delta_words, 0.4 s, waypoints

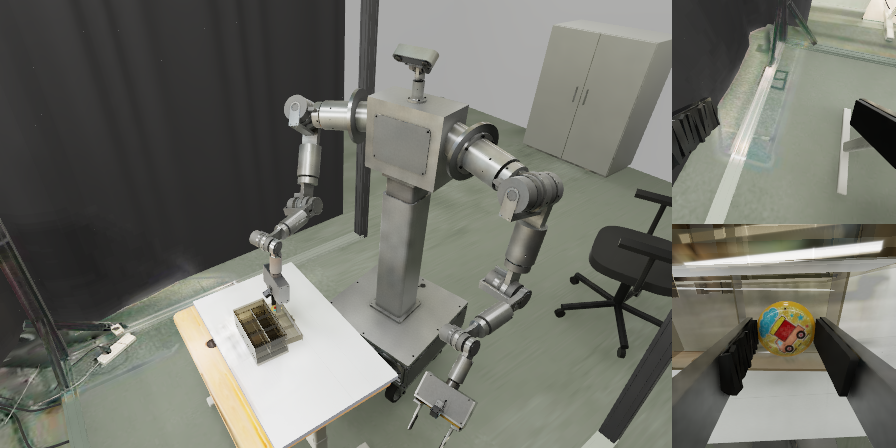R -247 1303 1305, -7 100 -4, -50 0 87, 41. L 268 1265 727, -49 68 -55, -76 -1 65, 96. Base. Camera 1375, 0 56 83, 100 0 0

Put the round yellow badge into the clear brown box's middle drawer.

R down 20 close 5 L right 0 B500500500
